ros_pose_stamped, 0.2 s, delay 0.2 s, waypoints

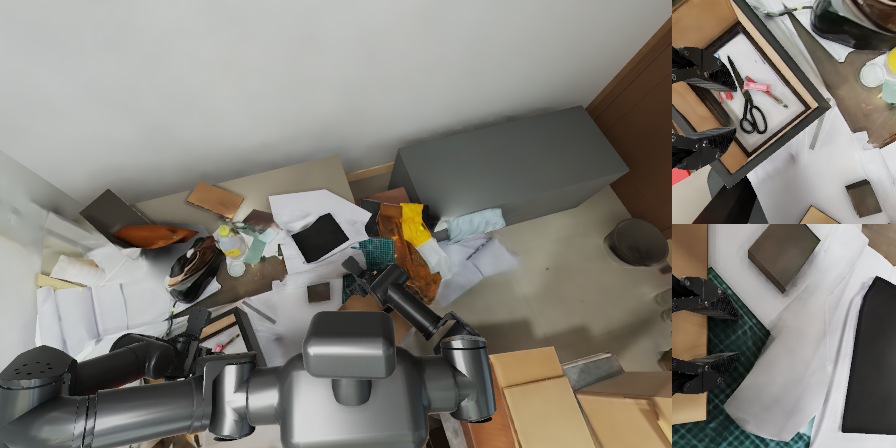R 362 -63 19, 27 24 -93, 67 -74 0, 43. L 112 419 257, 8 -3 -100, -29 -96 0, 46. Camera 28 21 1394, 41 -2 -91, -6 -100 -1
right_pose: {position: {x: 0.3616, y: -0.0633, z: 0.0192}, orientation: {x: -0.917, y: -0.354, z: -0.170, w: 0.067}}
right_gripper: {position: 0.0430}
left_pose: {position: {x: 0.1119, y: 0.4189, z: 0.2574}, orientation: {x: 0.988, y: -0.145, z: 0.043, w: 0.008}}
left_gripper: {position: 0.0457}

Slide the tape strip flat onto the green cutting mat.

right_pose: {position: {x: 0.3525, y: -0.0704, z: 0.0197}, orientation: {x: -0.920, y: -0.350, z: -0.167, w: 0.062}}
right_gripper: {position: 0.0414}
left_pose: {position: {x: 0.1125, y: 0.4192, z: 0.2573}, orientation: {x: 0.988, y: -0.146, z: 0.042, w: 0.008}}
left_gripper: {position: 0.0463}
